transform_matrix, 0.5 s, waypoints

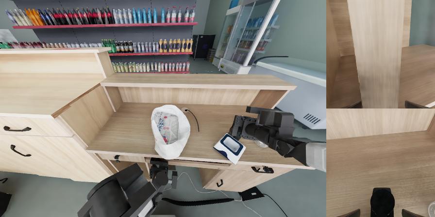R 529 -331 80, 84 -14 -52, -16 -99 0, 74. L 438 134 -131, 93 0 -36, -36 2 -93, 74. Camera 185 42 493, 78 7 -62, 8 -100 -2
right matrix: 0.511 -0.163 0.844 0.529 -0.080 -0.987 -0.142 -0.331 0.856 0.005 -0.517 0.080; gripper: 0.074
left matrix: -0.011 -0.360 0.933 0.438 -1.000 0.020 -0.005 0.134 -0.017 -0.933 -0.360 -0.131; gripper: 0.074

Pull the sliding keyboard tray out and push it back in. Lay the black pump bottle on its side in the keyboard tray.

right matrix: 0.510 -0.162 0.845 0.529 -0.080 -0.987 -0.141 -0.330 0.857 0.004 -0.516 0.080; gripper: 0.029
left matrix: -0.010 -0.356 0.934 0.438 -1.000 0.011 -0.007 0.133 -0.008 -0.934 -0.357 -0.128; gripper: 0.038
